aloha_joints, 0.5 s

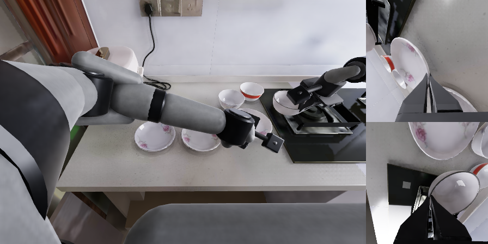R joints -59 82 -58 -107 -6 -3 -62, 483 -339 132, 19 7 -98, 94 29 20, 3. L joints -67 15 -90 -112 -8 55 -26, 430 -142 66, 47 -34 -82, -66 48 -58, 3. Torso joints 596. Base. Camera 64 62 499, 70 0 -71, 0 -100 0
[-1.172, 0.255, -1.577, -1.958, -0.134, 0.967, -0.455, 0.03, -1.023, 1.429, -1.012, -1.860, -0.106, -0.053, -1.086, 0.04, 0.596, 0.000, 0.000, 0.000]

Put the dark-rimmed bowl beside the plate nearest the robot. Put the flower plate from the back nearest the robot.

[-1.144, 0.224, -1.595, -1.934, -0.147, 0.971, -0.438, 0.00, -1.024, 1.429, -1.012, -1.860, -0.106, -0.053, -1.086, 0.00, 0.596, 0.000, 0.000, 0.000]
